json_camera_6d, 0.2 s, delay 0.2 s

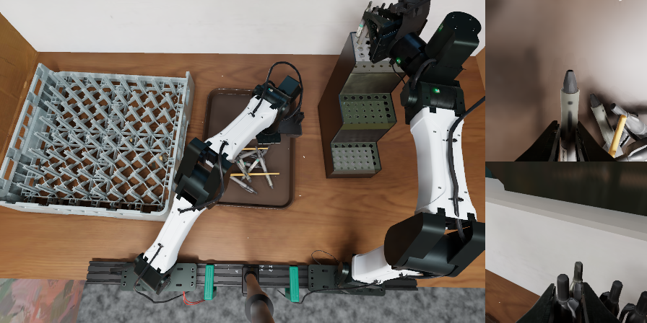R 267 -301 623, -43 -80 42, 90 -43 12, 15. L 70 -80 929, 0 24 97, 6 97 -23, 10. Camera 906, -1 -34 -94
{"right": {"position": [0.267, -0.301, 0.623], "rotation": [-0.086, -0.429, -0.899, 0.897, -0.427, 0.118], "gripper": 0.015}, "left": {"position": [0.070, -0.080, 0.929], "rotation": [0.998, -0.056, 0.018, 0.059, 0.970, -0.235], "gripper": 0.010}}

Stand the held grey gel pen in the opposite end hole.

{"right": {"position": [0.272, -0.290, 0.634], "rotation": [-0.076, -0.465, -0.882, 0.897, -0.418, 0.143], "gripper": 0.029}, "left": {"position": [0.041, -0.089, 0.803], "rotation": [0.880, -0.474, -0.017, 0.458, 0.859, -0.228], "gripper": 0.000}}
